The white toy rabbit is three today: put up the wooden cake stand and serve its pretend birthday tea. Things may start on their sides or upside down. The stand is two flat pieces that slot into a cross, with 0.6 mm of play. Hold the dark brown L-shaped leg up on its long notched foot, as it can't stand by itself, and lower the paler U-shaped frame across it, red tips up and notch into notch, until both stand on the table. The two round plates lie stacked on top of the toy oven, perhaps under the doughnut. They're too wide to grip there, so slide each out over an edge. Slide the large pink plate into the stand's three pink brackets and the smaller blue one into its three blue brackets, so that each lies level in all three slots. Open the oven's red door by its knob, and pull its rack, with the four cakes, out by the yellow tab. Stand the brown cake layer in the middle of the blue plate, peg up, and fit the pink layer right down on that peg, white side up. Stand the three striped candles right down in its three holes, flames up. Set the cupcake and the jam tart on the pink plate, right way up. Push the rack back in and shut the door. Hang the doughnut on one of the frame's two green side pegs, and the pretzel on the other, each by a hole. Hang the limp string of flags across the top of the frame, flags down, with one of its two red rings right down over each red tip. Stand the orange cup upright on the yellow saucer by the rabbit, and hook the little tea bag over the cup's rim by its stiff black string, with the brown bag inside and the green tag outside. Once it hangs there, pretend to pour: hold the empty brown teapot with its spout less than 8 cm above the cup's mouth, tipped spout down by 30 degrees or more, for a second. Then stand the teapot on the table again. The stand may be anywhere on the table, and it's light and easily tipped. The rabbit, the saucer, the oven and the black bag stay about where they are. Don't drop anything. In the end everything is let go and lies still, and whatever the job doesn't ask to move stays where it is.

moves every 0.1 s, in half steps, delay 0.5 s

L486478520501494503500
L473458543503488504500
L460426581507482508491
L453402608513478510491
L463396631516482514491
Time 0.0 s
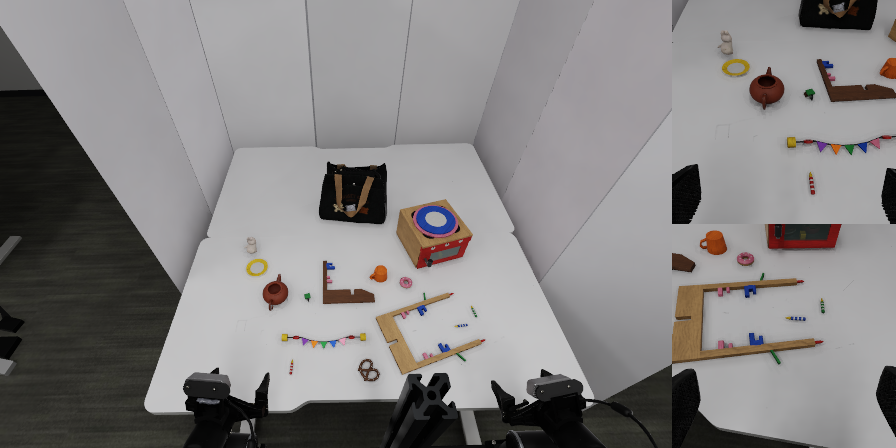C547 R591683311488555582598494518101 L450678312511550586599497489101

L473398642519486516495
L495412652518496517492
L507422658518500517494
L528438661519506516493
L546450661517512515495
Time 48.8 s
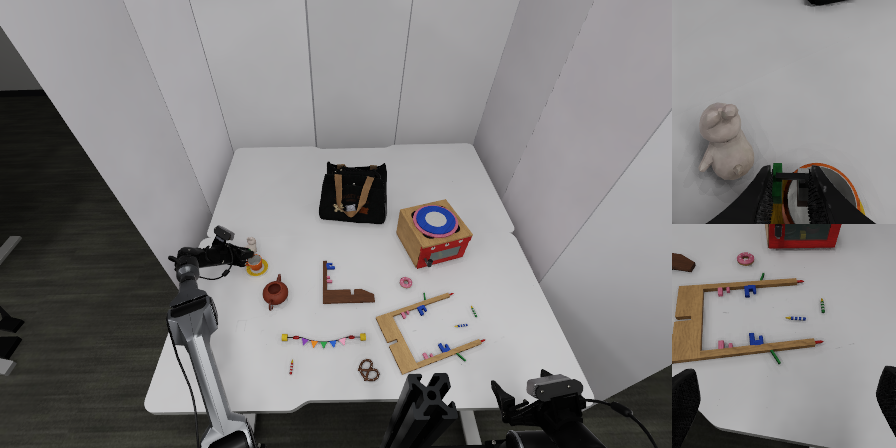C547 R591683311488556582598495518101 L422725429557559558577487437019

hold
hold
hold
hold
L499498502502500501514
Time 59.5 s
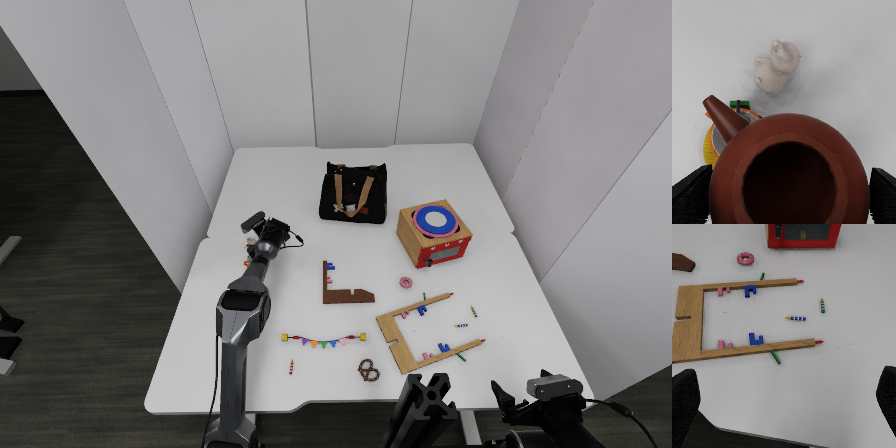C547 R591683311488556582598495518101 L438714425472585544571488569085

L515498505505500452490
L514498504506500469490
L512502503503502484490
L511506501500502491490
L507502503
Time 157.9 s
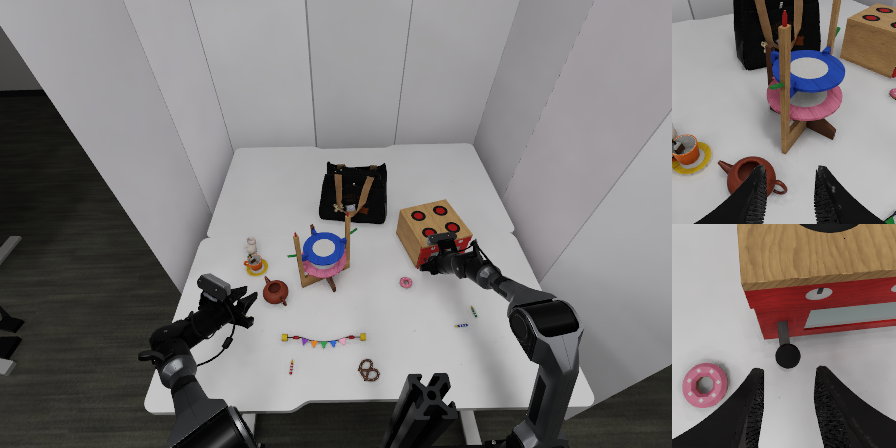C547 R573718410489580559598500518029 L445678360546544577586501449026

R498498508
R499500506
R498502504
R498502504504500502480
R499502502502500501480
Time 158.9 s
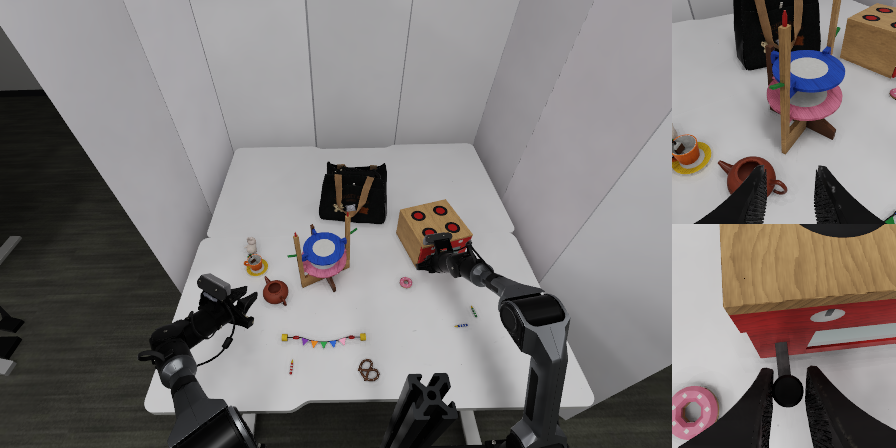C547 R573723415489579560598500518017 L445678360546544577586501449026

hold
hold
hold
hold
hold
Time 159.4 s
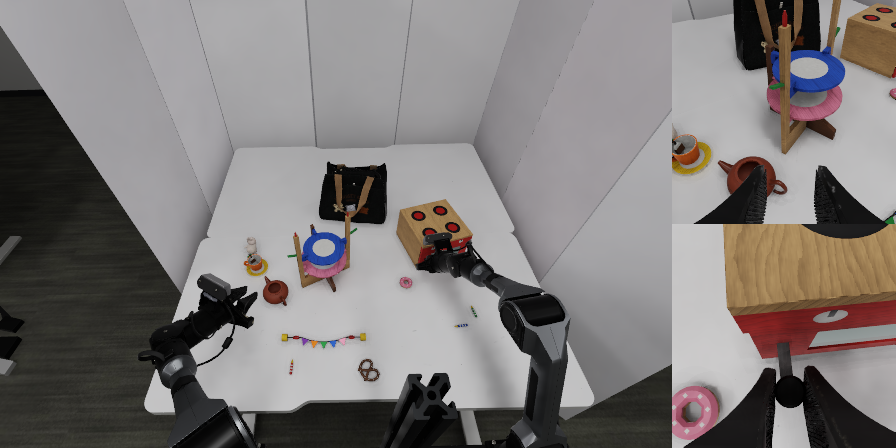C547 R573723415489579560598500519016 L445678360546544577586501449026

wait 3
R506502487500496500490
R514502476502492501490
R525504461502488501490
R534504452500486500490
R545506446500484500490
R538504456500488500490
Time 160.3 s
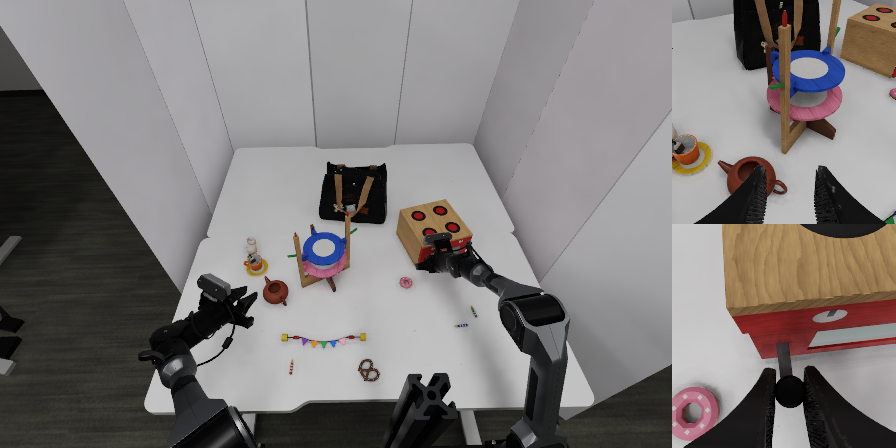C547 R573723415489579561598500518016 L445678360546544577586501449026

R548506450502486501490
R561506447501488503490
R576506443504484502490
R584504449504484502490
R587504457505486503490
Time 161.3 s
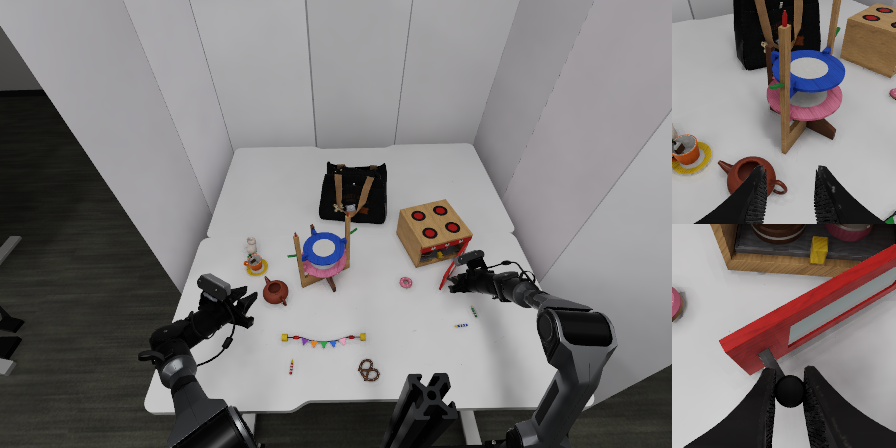C547 R592723397476576560593500537016 L445678360546544577586501449026

R577502514505478504490
R573500523505476504490
R568500530505474504490
R564500539503474504490
R561498544503472504490
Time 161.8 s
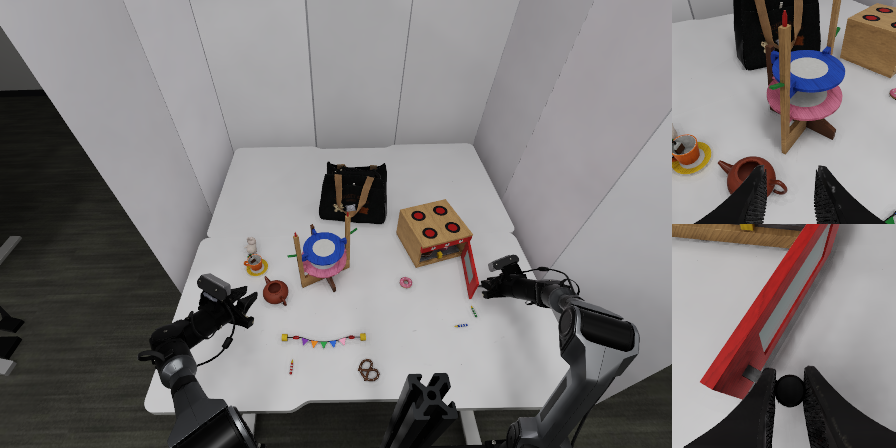C547 R614723395473574562591500540016 L445678360546544577586501449026

R549498541503474504490
R538498538503474504490
R517500519501482503490
R505500504499488502490
R498502495499492502490
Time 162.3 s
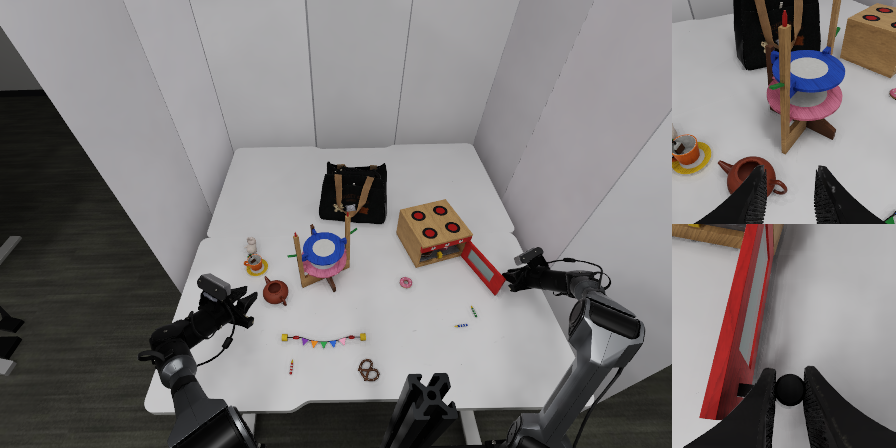C547 R632722403464571561586500551016 L445678360546544577586501449026

R496502494499494502490
R496500494
R496502494
R496500494
R496502494
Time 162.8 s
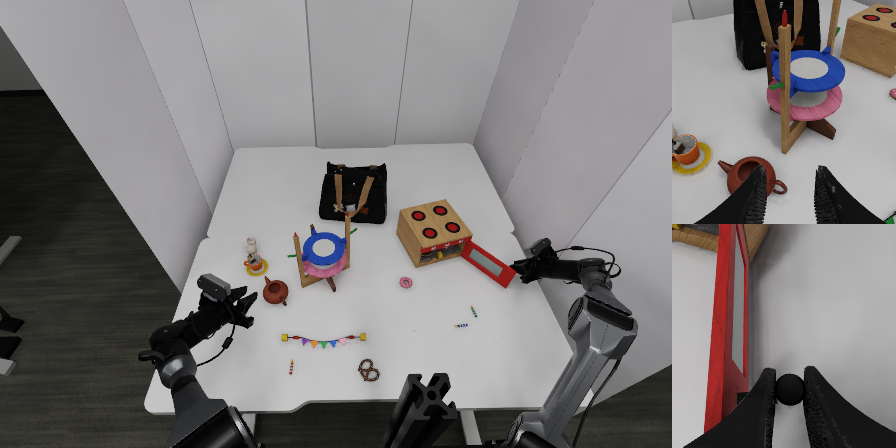C547 R638722410457569558580500560016 L445678360546544577586501449026

R497500496
hold
hold
hold
hold
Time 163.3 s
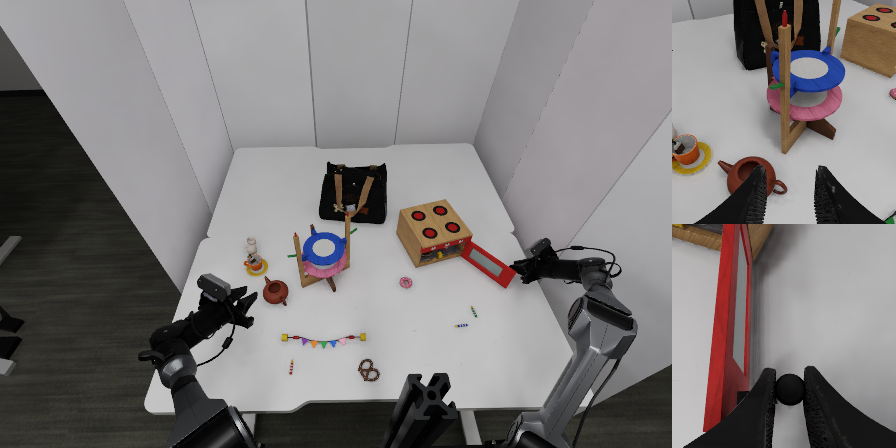C547 R638722409456569557579500561016 L445678360546544577586501449026

R500500500499500502515
R500500500499500502515
R500500500500500500510
R496496505
R503476493
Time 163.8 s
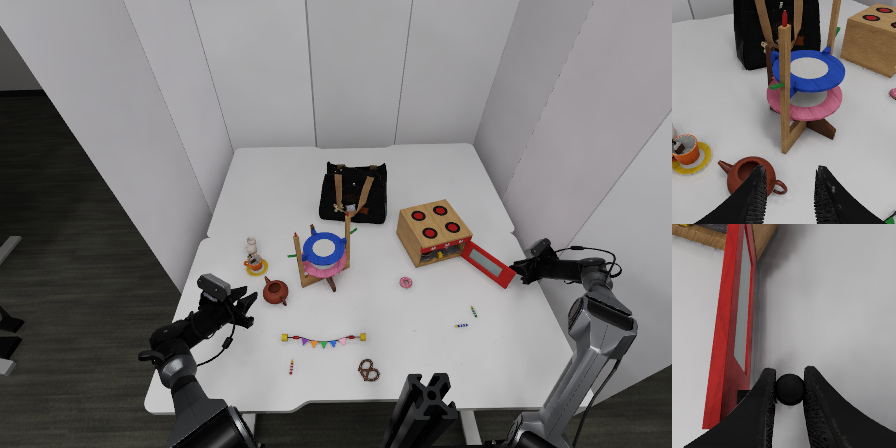C547 R638722409455569557578500562016 L445678360546544577586501449026

R512460479
R517440459
R519428445
R499426427
R480426415
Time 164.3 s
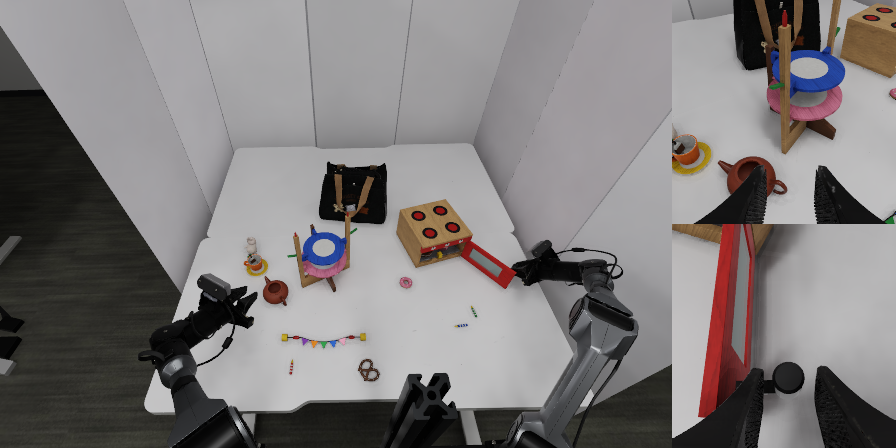C547 R639724408455569556579501562029 L445678360546544577586501449026

R469444410495504497500
R468460412491506496500
R484498417476518489500
R499528422464528483500
R517550440459536479500
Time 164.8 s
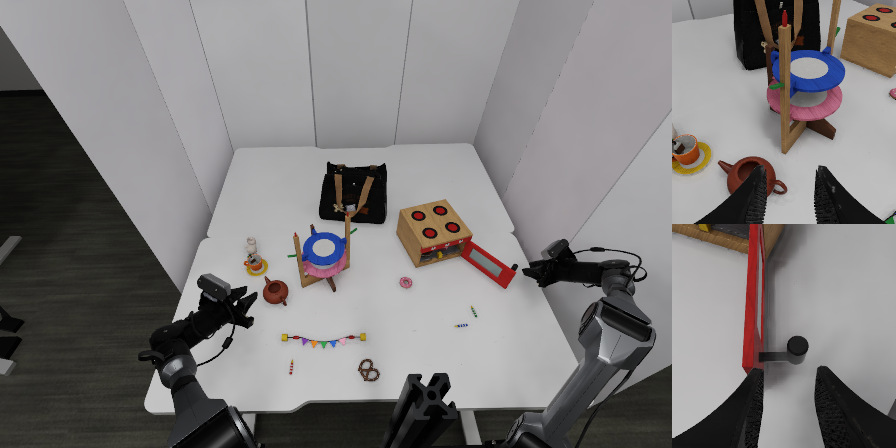C547 R642712398455569557579501561029 L445678360546544577586501449026

R526558455458536476500
R532554469466536473500
R540546477470538470500
R555536486480544458500
R567528494487550448500
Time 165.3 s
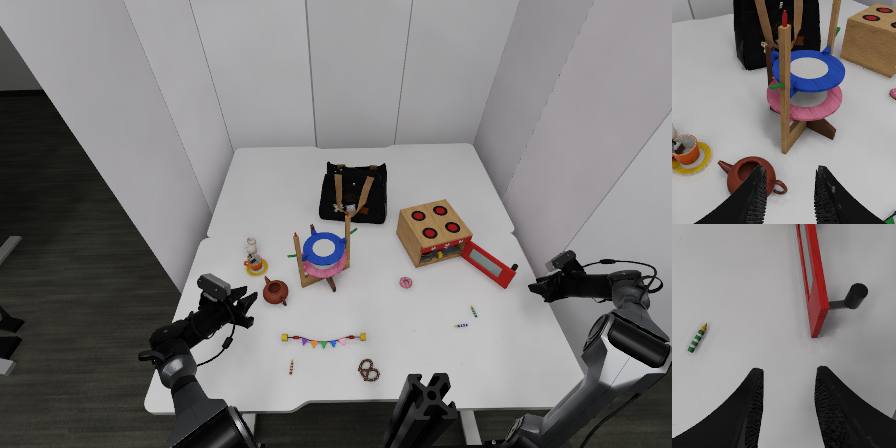C547 R638708380464579549585506553029 L445678360546544577586501449026

R562508518506546445500
R555490539521540446500
R522468566539524454500
R493456585550514464500
R444450600559496483500
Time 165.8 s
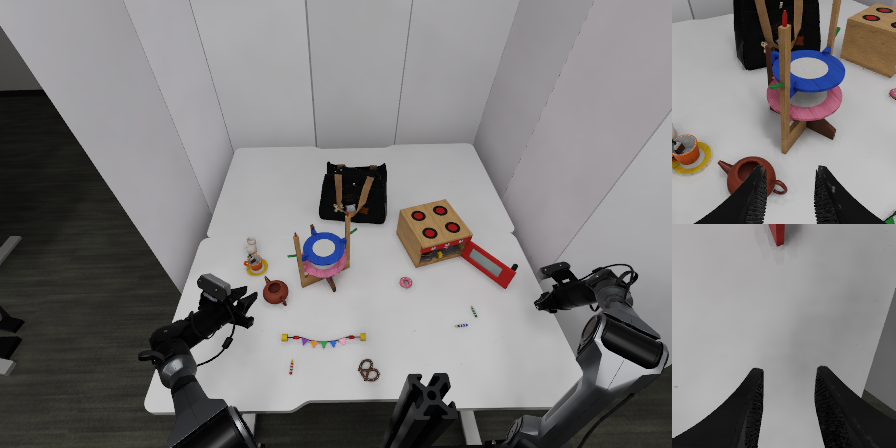C547 R645719373494594533596497527029 L445678360546544577586501449026

R407448609565484498500
R373448601563472512500
R354446590561468520500
R353450568552468527500
R357454550544468529500
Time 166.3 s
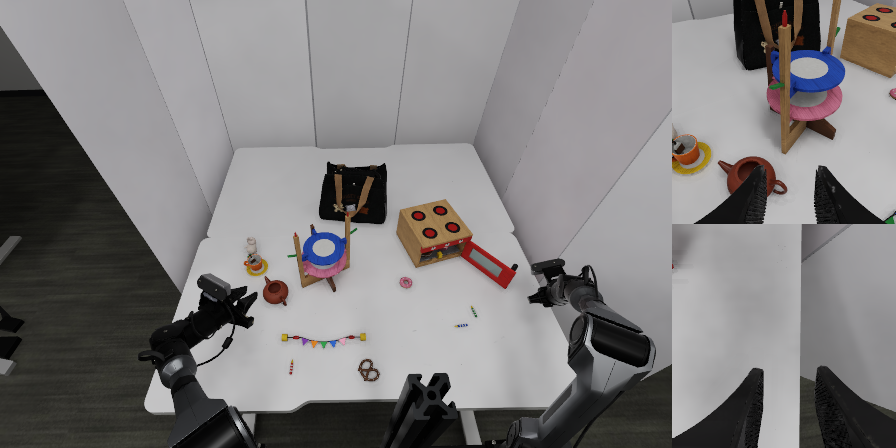C547 R652718382531584544594465501029 L445678360546544577586501449026

R366466530530468530500
R376474514521468530500
R364488520517466535500
R347498529514462540500
R364518553511466532500
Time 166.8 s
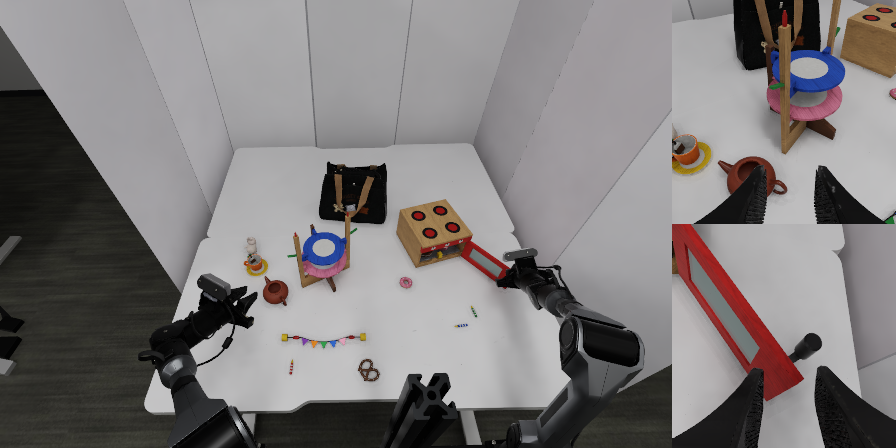C547 R628711399515564575596473503029 L445678360546544577586501449026

R393534573509474524500
R427548585507486512500
R446556587507494508500
R459552573507496503500
R465544561505498503500
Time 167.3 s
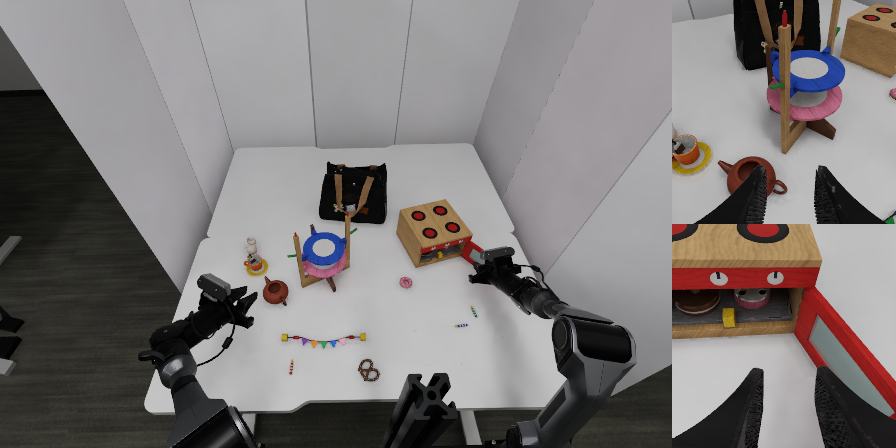C547 R603710404486554583598494520029 L445678360546544577586501449026

R473520538505496503500
R479500521505496503500
R487490509506498501500
R486488507506498501500
R487490505505496503500
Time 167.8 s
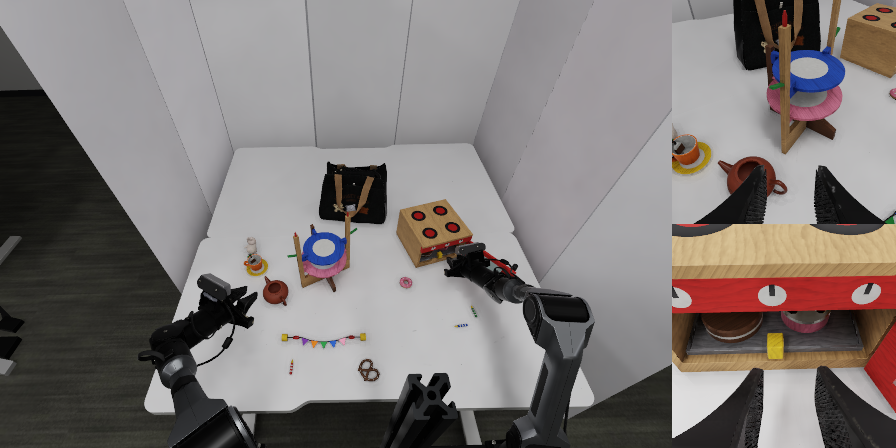C547 R592722418477553582596500527029 L445678360546544577586501449026

R485490504505496503500
R487492505
R489494504
R495496502
hold
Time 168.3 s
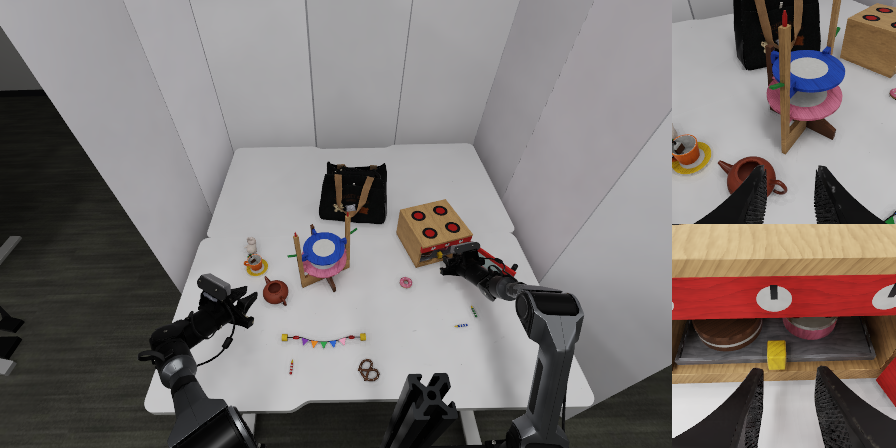C547 R590726422477552582596500527029 L445678360546544577586501449026

hold
hold
hold
R494516522
R489534541
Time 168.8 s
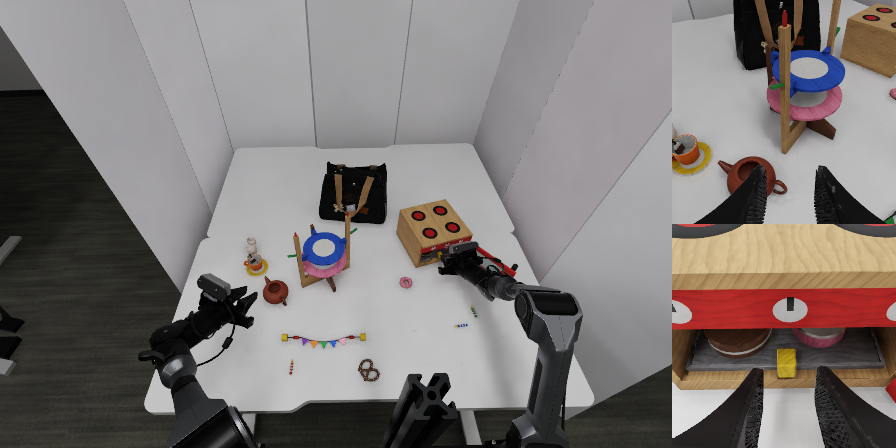C547 R589725422475550583596501528029 L445678360546544577586501449026

R485540546
R487540542
R493526523
R500516509
R502508501
R503504499
R503504499
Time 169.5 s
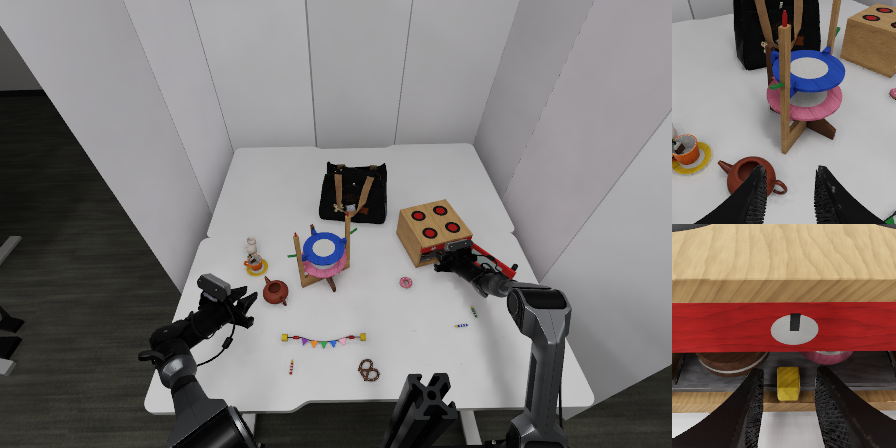C547 R586729429474549583596501529029 L445678360546544577586501449026

R503504499
R503504499498502499477
R501502498498500499477
R500502500500500500490
R500502500500500500494
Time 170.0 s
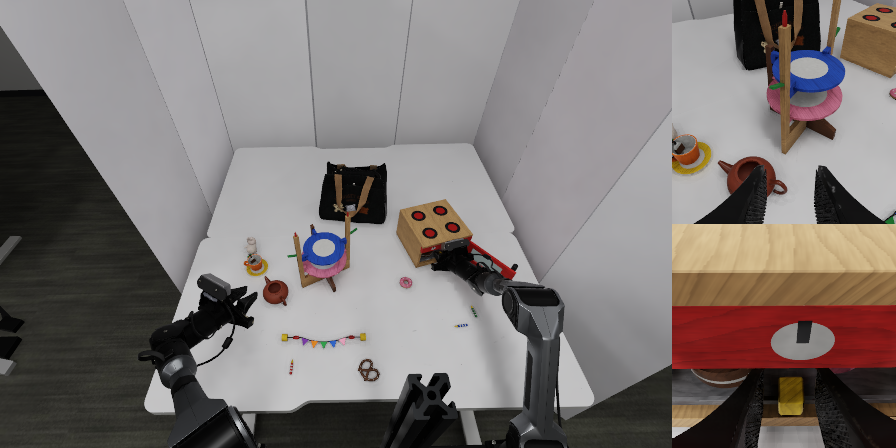C547 R586731431474549583596501529029 L445678360546544577586501449026

R500500500500500500494
R500500500500500500494
hold
hold
hold
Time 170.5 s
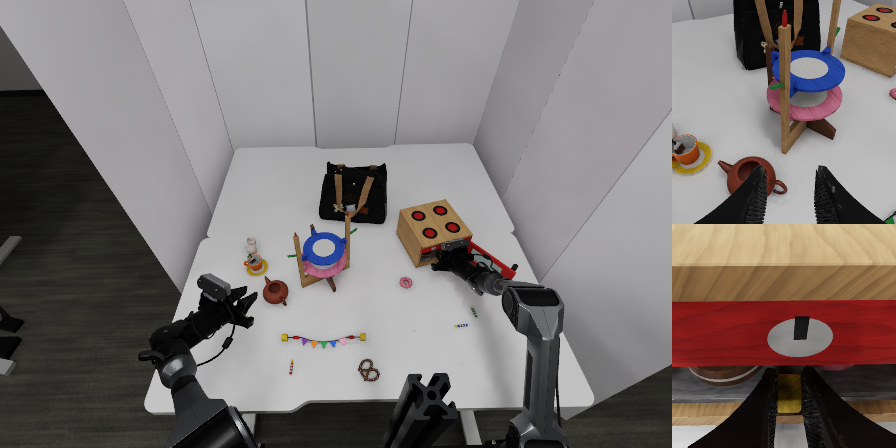C547 R586732431475550583596500528014 L445678360546544577586501449026

hold
R506500487
R511500476
R517500455
R517502440
R521502428
R523502423
R522502420
R523502418
R523502418
R521504417
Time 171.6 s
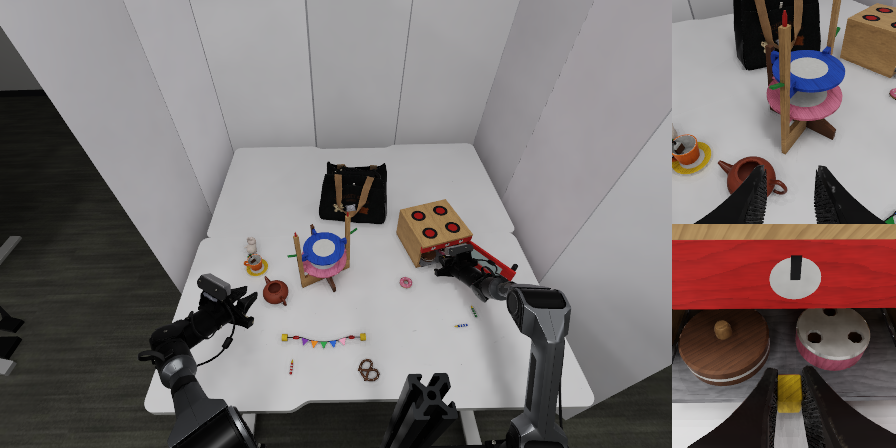C547 R588732426475550583596501529014 L445678360546544577586501449026

R520502425
R518502433500500500490
R513502444
R512502451
R509502467
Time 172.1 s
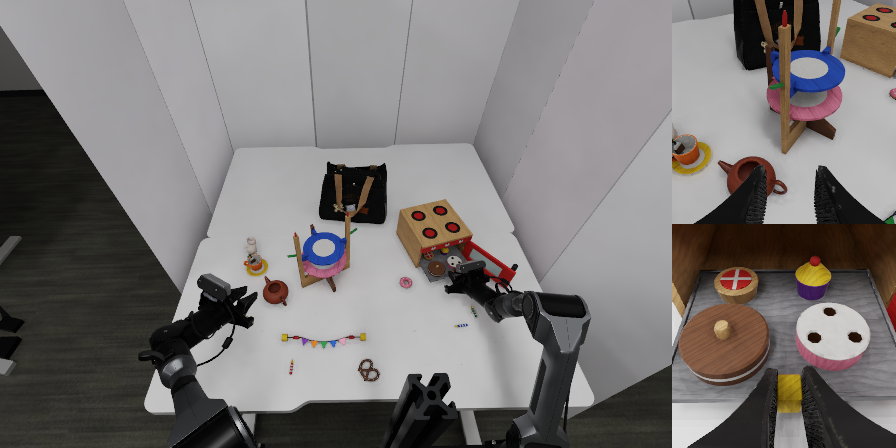C547 R593732409475550583596501529014 L445678360546544577586501449026

R506502478
R503500488
R502500490
R502502490
R502500490
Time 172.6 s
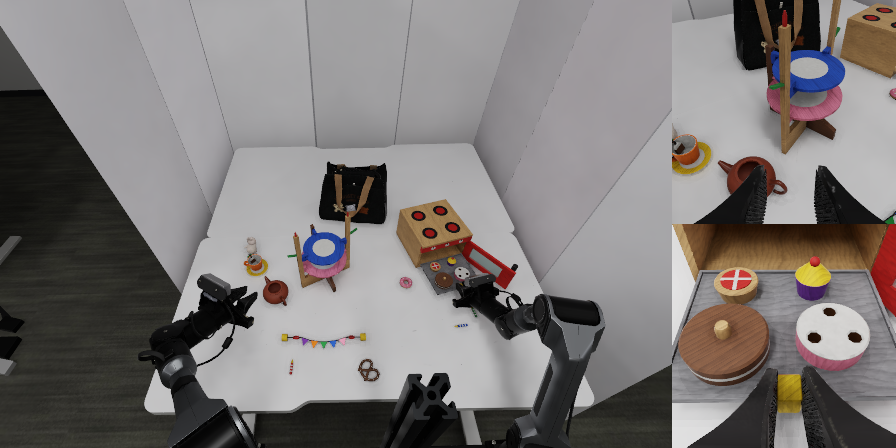C547 R596732398475550583596500528014 L445678360546544577586501449026

R502500492
R501500494
hold
hold
hold
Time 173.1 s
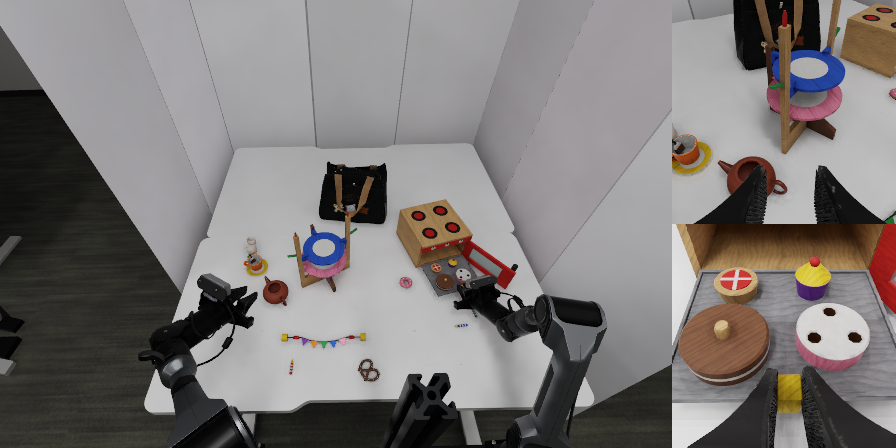C547 R596732397475550583596500528014 L445678360546544577586501449026

R500500500500498500515
R500500500500500500515
R500500500500500500510
hold
R505486489
R509474471
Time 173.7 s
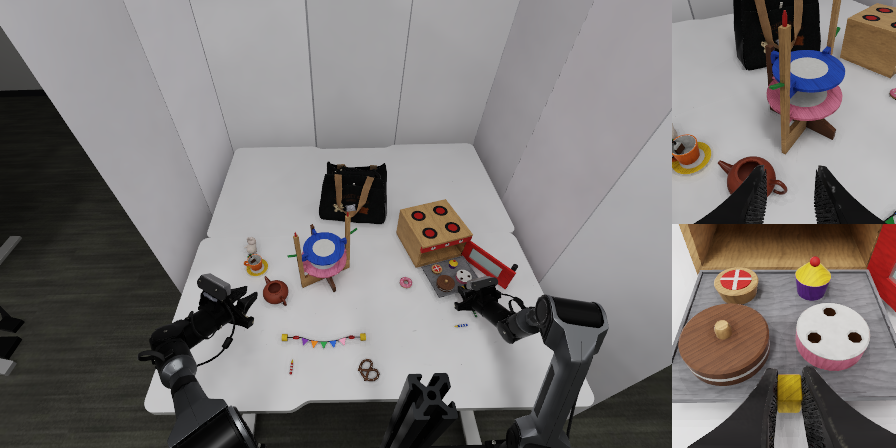C547 R596732396475550583596500528015 L445678360546544577586501449026

R512466461
R513464458
R508476473
R504488486
R502498496
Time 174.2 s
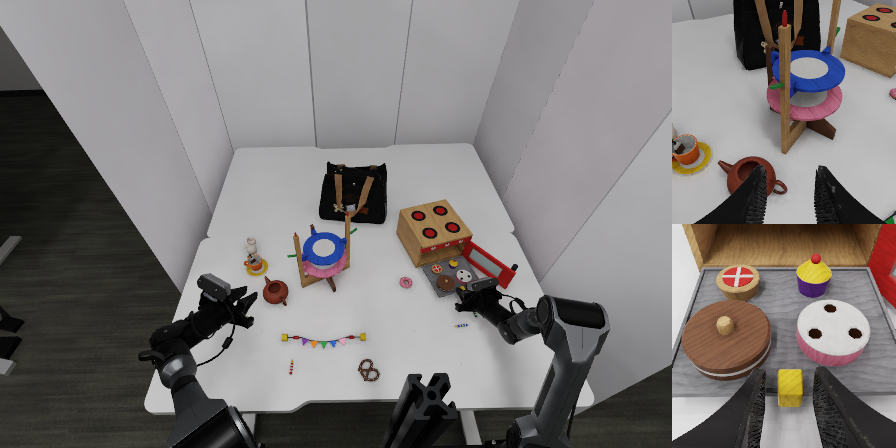C547 R597731394475550583596501529027 L445678360546544577586501449026

hold
hold
R496484527507510499508
R490466555516522499508
R480446584527544499520
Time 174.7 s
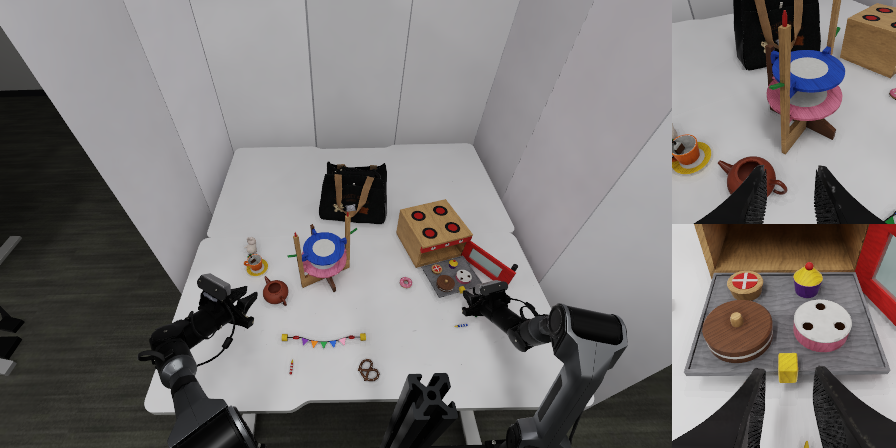C547 R598725388475549583596501529027 L445678360546544577586501449026

R475434599534560498516
R468454569523572502522
R466474535512578503516
R455510483492574507510
R447536448481570508500
R452544438476554509500
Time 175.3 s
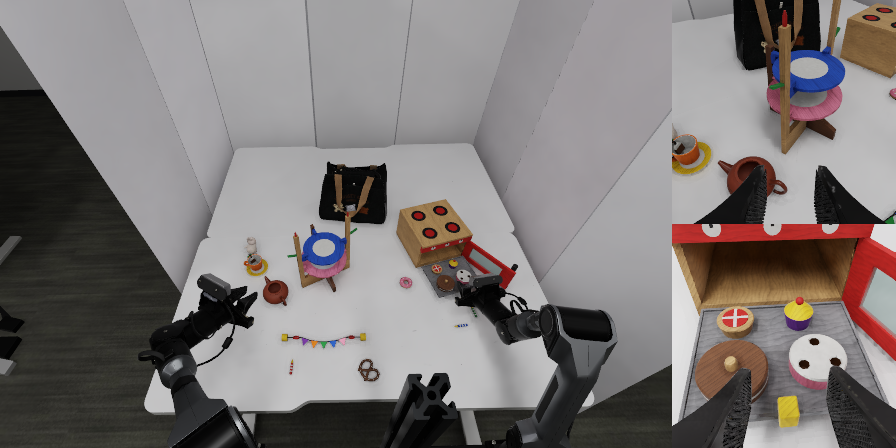C547 R596722394483544588598499519043 L445678360546544577586501449026

R459542441478538505500
R479526464486522502500
R492512483494512499500
R499504497
hold
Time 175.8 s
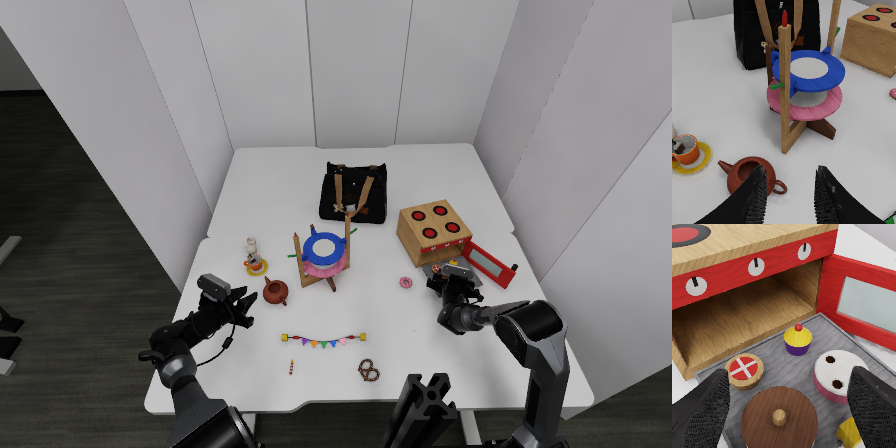C547 R585719399529542586595501467067 L445678360546544577586501449026

hold
hold
hold
hold
hold
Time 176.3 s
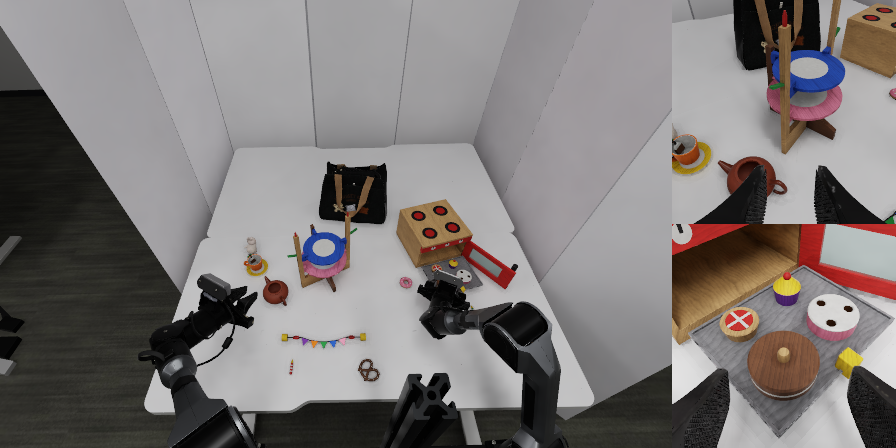C547 R582723393539549578590500455067 L445678360546544577586501449026

hold
hold
hold
hold
R503512512
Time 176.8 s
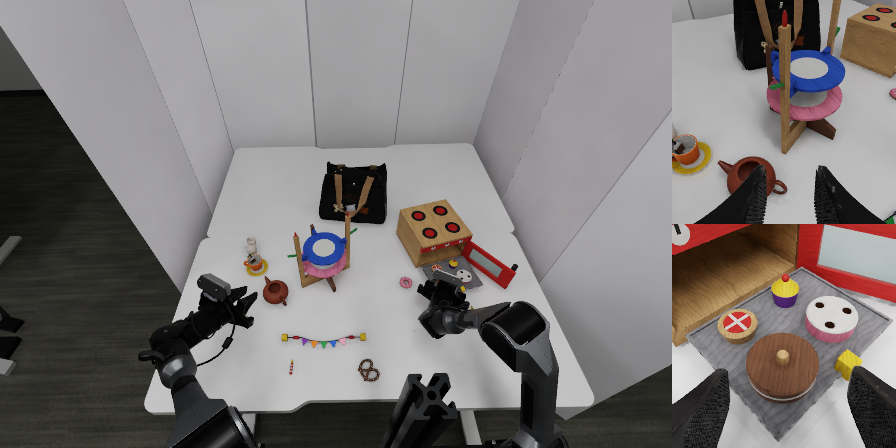C547 R582723393540548578589499455067 L445678360546544577586501449026

R505524527
R514532540
R521534550
R522534543
R516534536
R508524521
R503512512
R499504506
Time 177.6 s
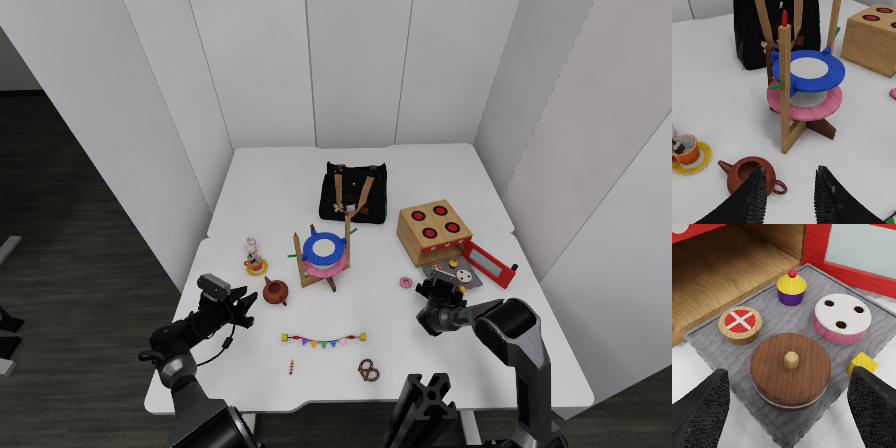C547 R582727397541548578589498455067 L445678360546544577586501449026

R500502504
R501502503
R501504503
hold
hold
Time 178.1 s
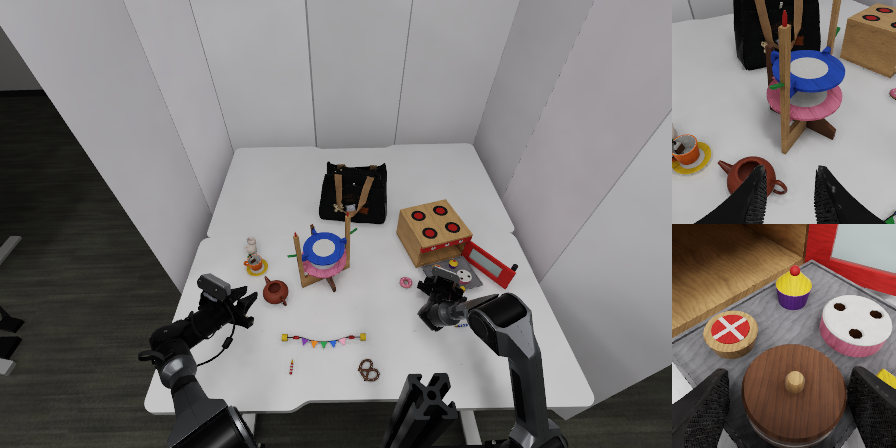C547 R585731402541548578589497454067 L445678360546544577586501449026

hold
hold
hold
R500500500500500500478
R501500498500500500478
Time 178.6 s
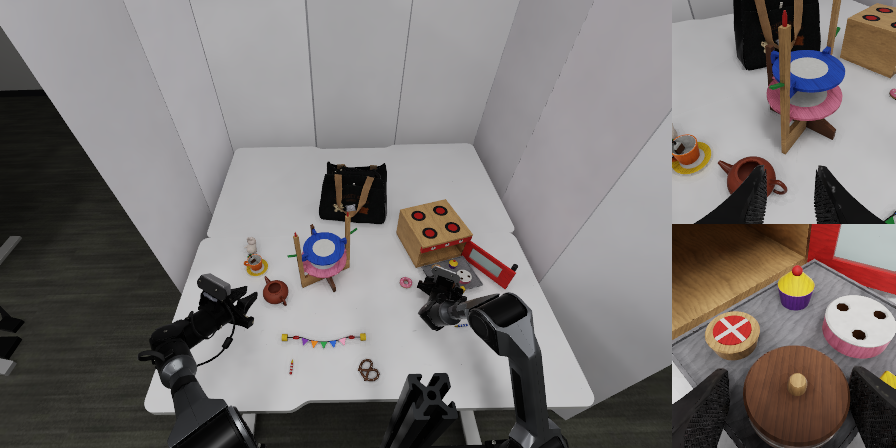C547 R585732402540548578589499455067 L445678360546544577586501449026

R498474499500500500488
R496446500500500500490
R468424507506488505490
R443414513515478511490
R403412514520460518490
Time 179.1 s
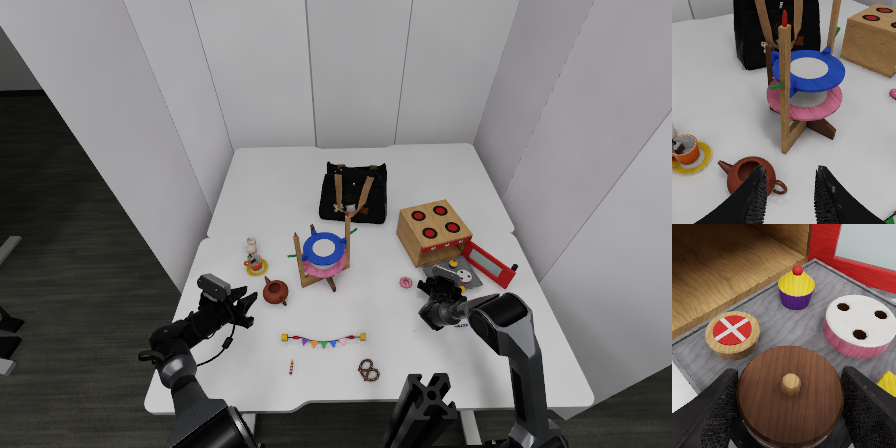C547 R585732402540549578589499455056 L445678360546544577586501449026

R367412510522446524490
R346414494519438525490
R341414480517436526490
R350420462511438523490
R361426452508440519490
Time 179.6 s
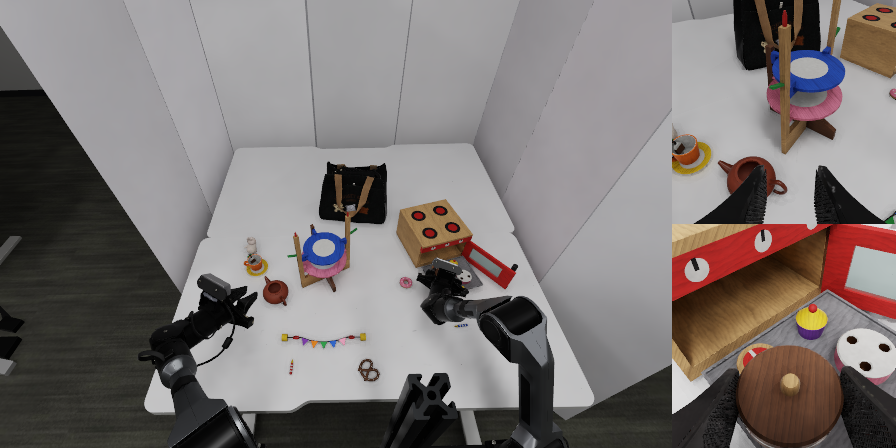C547 R580721404533547582592504461055 L445678360546544577586501449026

R382440445503446512490
R398452441501452507490
R382456445500450500490
R359456451500444496490
R349456473500444491490
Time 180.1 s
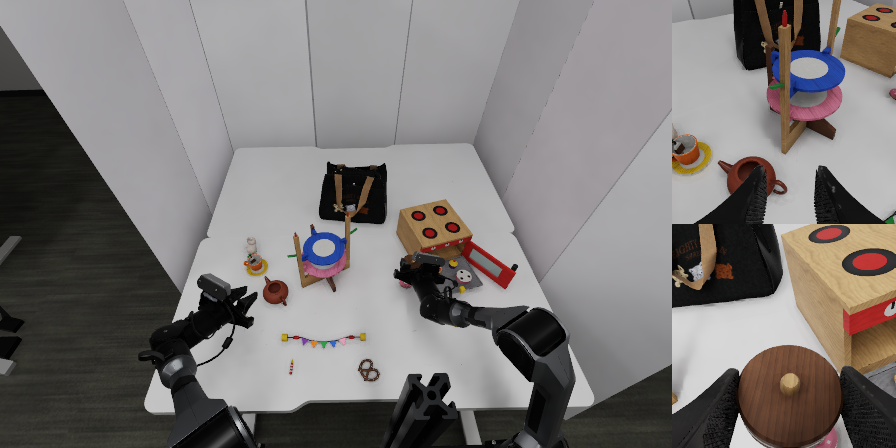C547 R551705402488539591597524503055 L445678360546544577586501449026

R353458493501448489490
R380474510501462489490
R405488515501474489490
R410492531500484487490
R404490545499490484490
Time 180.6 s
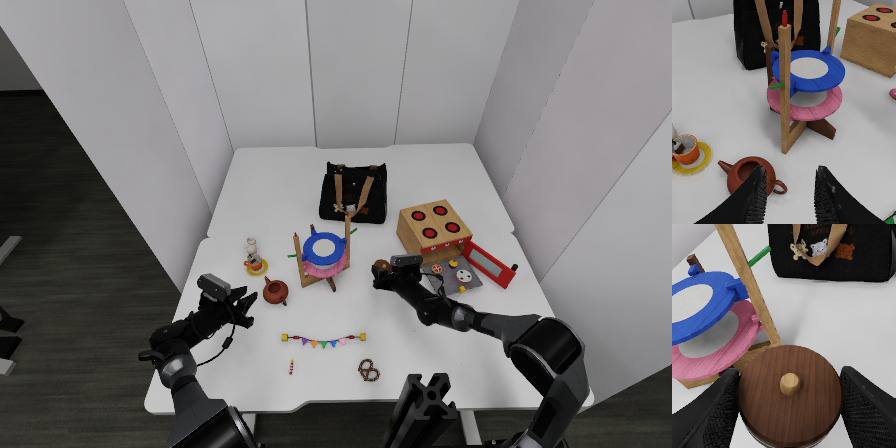C547 R527697393455539580589527537055 L445678360546544577586501449026

R408488550502494481490
R438492533505498485490
R444492535508502484490
R453486544514506480490
R458480551519508478490
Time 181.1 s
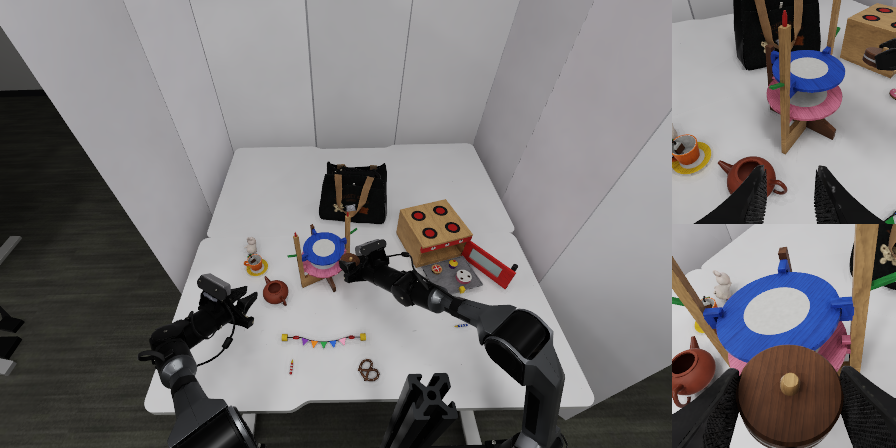C547 R504693397441544568580520556055 L445678360546544577586501449026

R468490545516506485490
R474502541510504494490
R473512534
R473516529
R479506517
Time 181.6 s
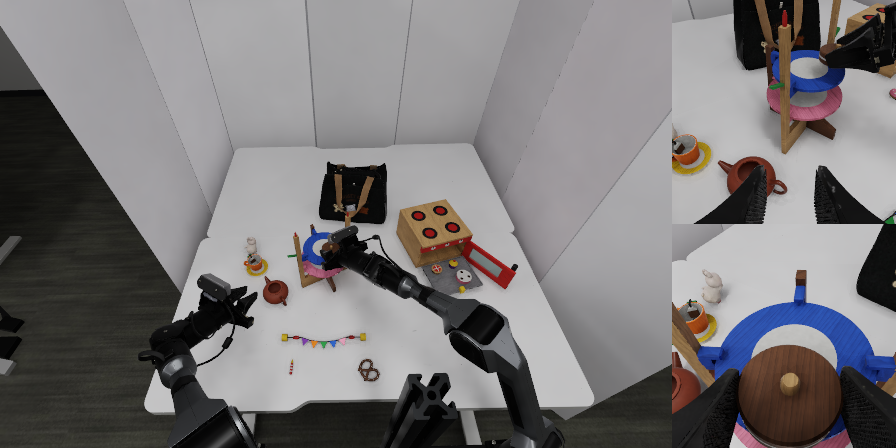C547 R492693408448549570582506556055 L445678360546544577586501449026

R487496505
R492488498
R494482499
R492482498
R492484498
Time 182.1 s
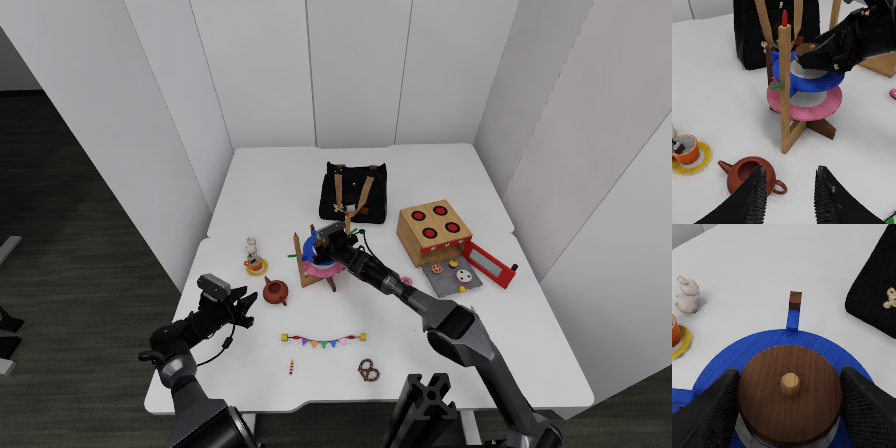C547 R487697416453548574584498554055 L445678360546544577586501449026

R495488497
R496494498
R498496499
R498496499
R498496499
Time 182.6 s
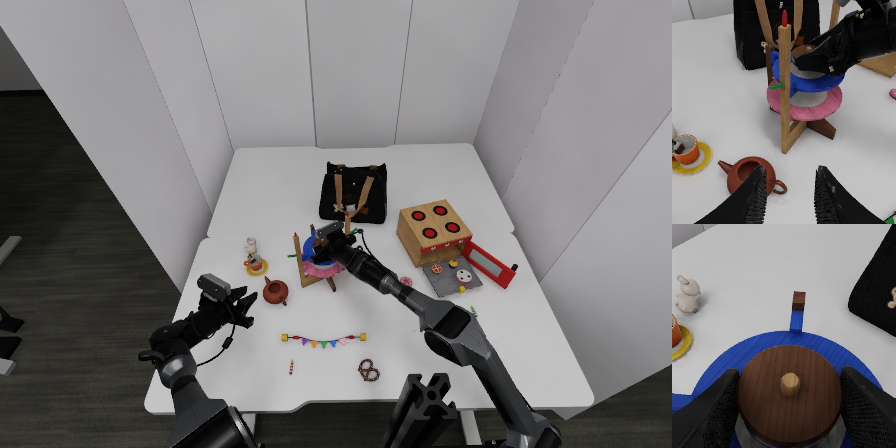C547 R486697417453548574584499555055 L445678360546544577586501449026

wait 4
R503508499
R506518501504500502490
R504524500
R500524500
R500512500
R500506500
R500504500
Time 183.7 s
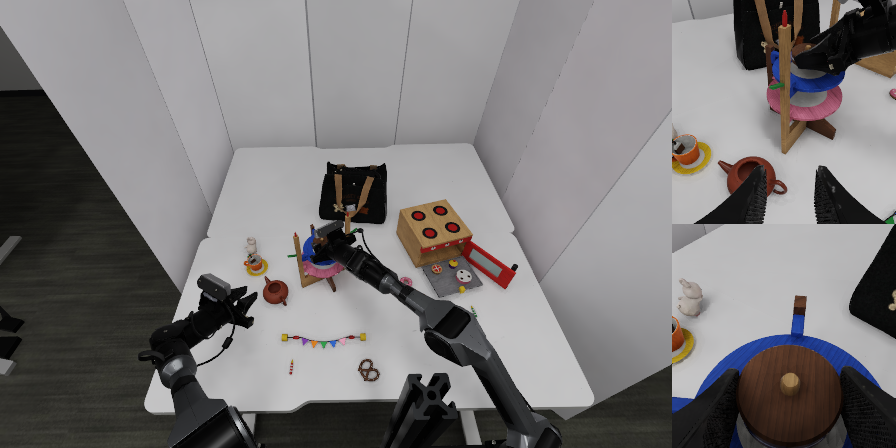C547 R486697417453548574584499555055 L445678360546544577586501449026

hold
hold
hold
hold
hold
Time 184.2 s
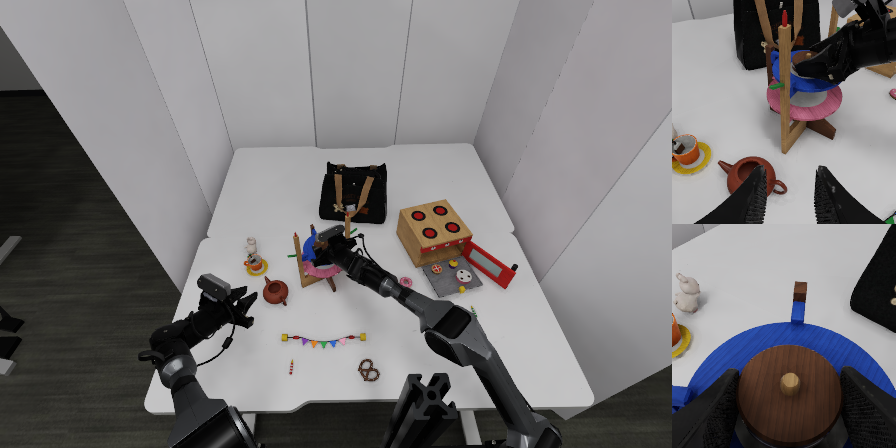C547 R486700417452547574584499554055 L445678360546544577586501449026

hold
R500502500498500499514
R500502500498500499510
R500500500500500500505
hold
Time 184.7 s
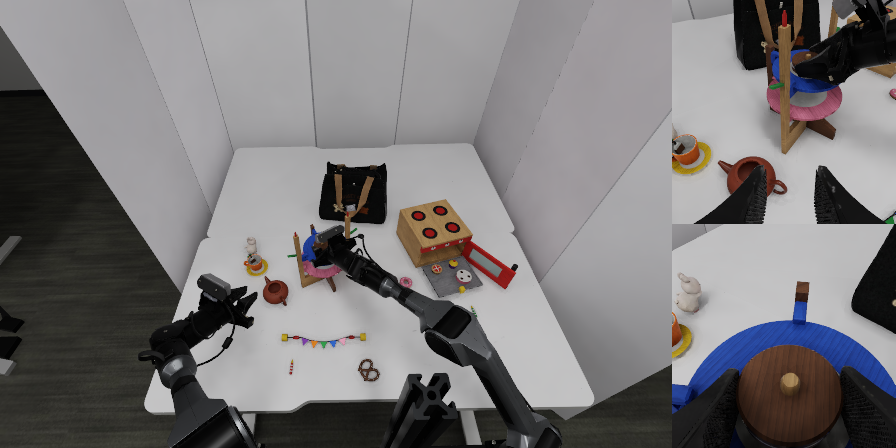C547 R486700416452546574583499555055 L445678360546544577586501449026

R509486485
R517472468
R532458460
R543448461
R558456476503500499500
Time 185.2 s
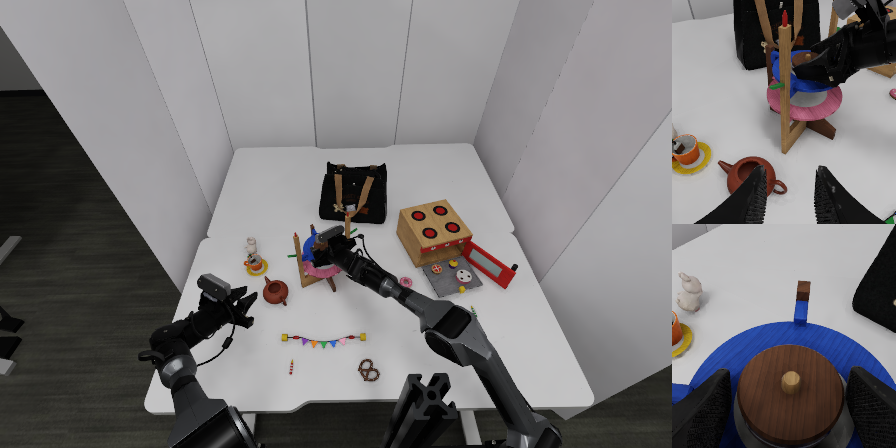C547 R486700416451546574583499555065 L445678360546544577586501449026

R568470492504502497500
R598484504503506495500
R617490504501506494500
R638492490500508496500
R650492478497506496500
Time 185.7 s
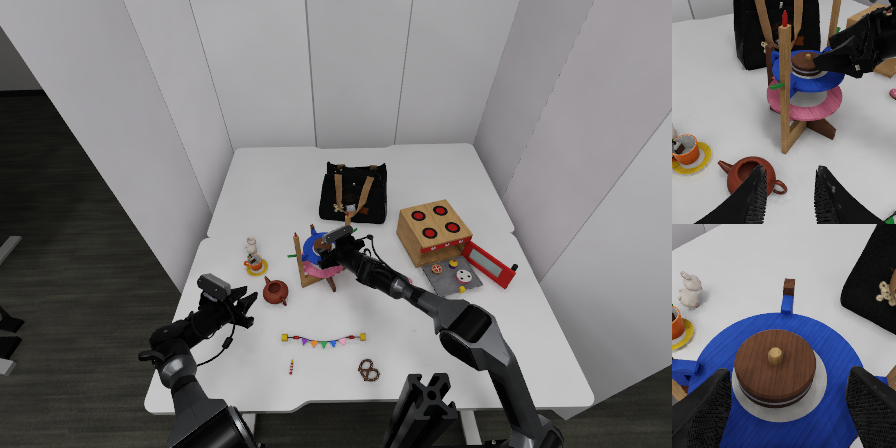C547 R493694411452547574584499554065 L445678360546544577586501449026

R650500458496508500500
R647506446494506499500
R627514438493506501500
R608518436495506502500
R604532434494508504500
